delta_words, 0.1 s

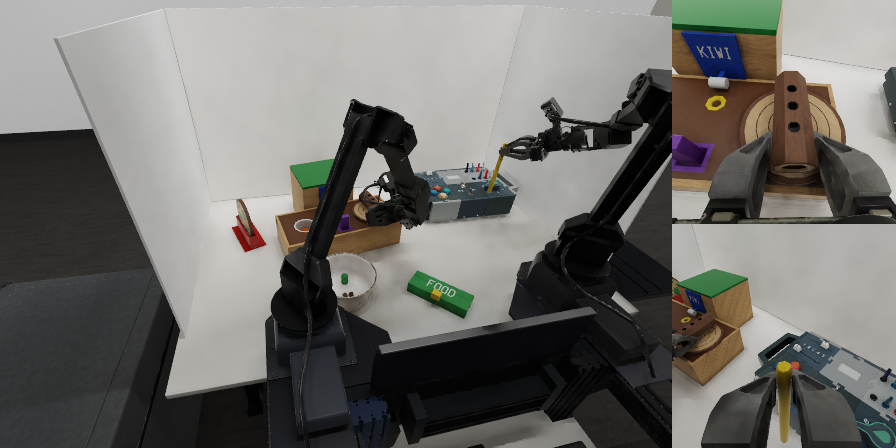R 476 377 867, -73 40 56, 61 0 79, 11. L 128 550 814, -34 50 80, 91 -1 40, 39. Camera 664, 0 59 81, 100 0 0

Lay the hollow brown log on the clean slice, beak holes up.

R right 0 tipaway 0 close 11 L up 2 away 2 tipaway 0 open 21
